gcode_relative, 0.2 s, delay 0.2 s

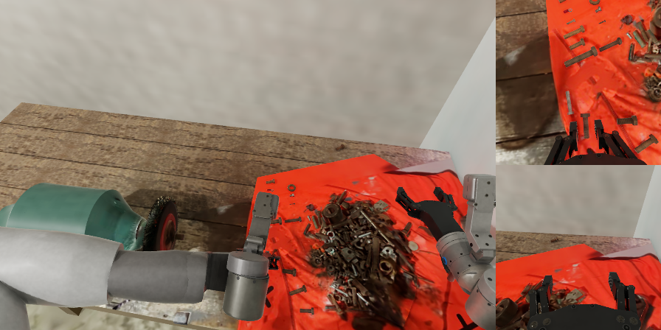R 576 -233 167, 96 13 -25, 14 -99 1, 72. L 430 92 67, 59 -4 -81, -8 -100 0, 23. Camera 121 71 710, 66 10 -75, 15 -99 0

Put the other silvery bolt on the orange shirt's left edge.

T2 G91 G1 X-0.5 Y0.3 Z-1.0 A0.1 B0.2 C0.0 S23.5
